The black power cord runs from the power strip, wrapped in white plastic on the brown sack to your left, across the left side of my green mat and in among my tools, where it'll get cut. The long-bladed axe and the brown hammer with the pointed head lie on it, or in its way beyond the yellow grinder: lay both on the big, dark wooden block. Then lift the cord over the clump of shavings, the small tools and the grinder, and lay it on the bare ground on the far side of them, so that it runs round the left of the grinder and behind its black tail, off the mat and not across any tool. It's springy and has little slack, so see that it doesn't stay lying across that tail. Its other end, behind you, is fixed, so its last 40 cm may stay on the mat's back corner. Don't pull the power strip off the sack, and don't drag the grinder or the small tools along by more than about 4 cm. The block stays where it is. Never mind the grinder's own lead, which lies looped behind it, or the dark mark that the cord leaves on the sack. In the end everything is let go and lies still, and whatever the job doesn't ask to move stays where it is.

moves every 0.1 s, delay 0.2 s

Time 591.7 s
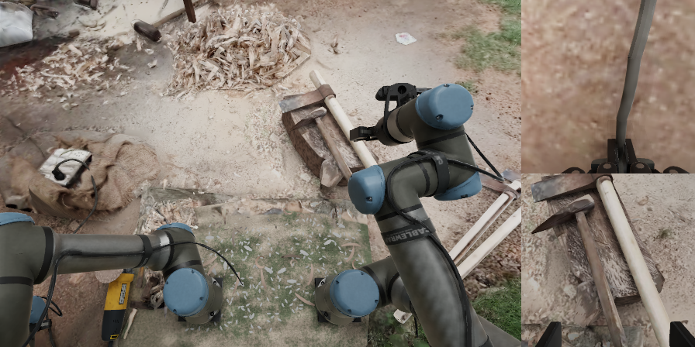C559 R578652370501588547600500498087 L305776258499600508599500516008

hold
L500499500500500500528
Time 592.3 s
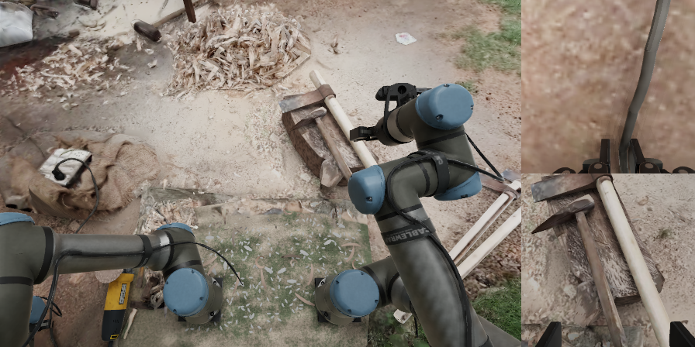C559 R578652370501588547600500498087 L306776258499600508599500516031

L500494500
L500480500
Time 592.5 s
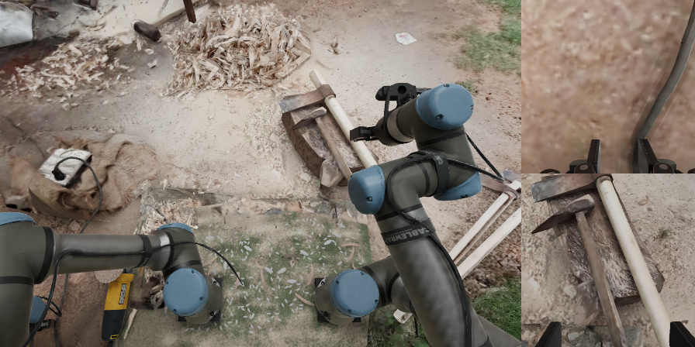C559 R578652370501588547600500498087 L306775258499600508599499516036

L500467500
L500445503
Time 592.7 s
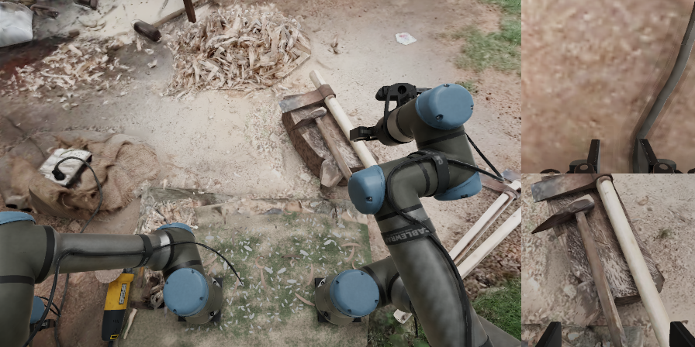C559 R578652370501588547600500498087 L306773258499600508599499516036

L500433506
L501427521
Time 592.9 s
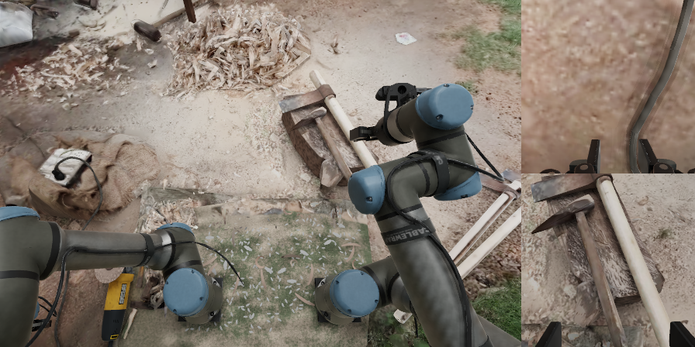C559 R578652370501588547600500498087 L306765258499600508599499516036

L503431534498500500500
L505438549497500500500
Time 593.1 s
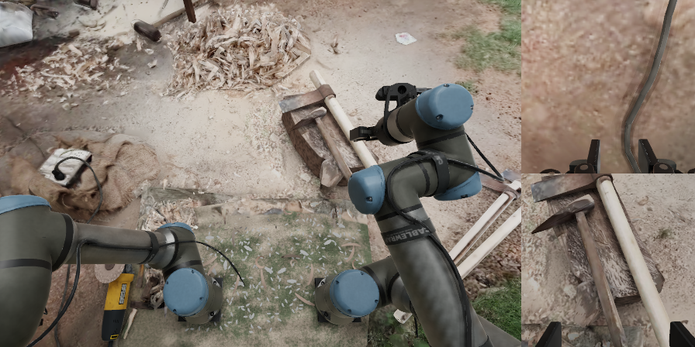C559 R578652370501588547600500498087 L306755260499600508599499516036

L506442555496500500500
L506446559497500500500
